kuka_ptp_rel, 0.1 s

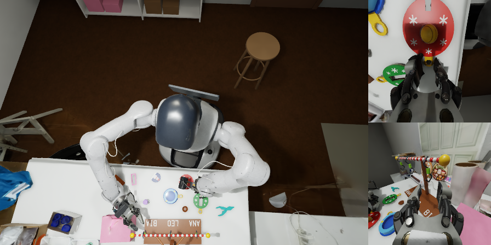R joints -144 59 109 -89 11 -25 -65, 545 -98 205, 49 85 20, 87 -48 -6, 41. L joints -62 -74 71 -131 -6 -13 -12, 270 137 14, 0 -21 -98, -100 -2 0, 23. Camera 328 77 1340, -31 -8 -95, -25 97 0

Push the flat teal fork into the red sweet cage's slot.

R: GRIP(41.4)
L: PTP_REL {A1 0.01, A2 -0.08, A3 -0.05, A4 0.09, A5 -0.11, A6 -0.04, A7 -0.04}
L: GRIP(35.0)
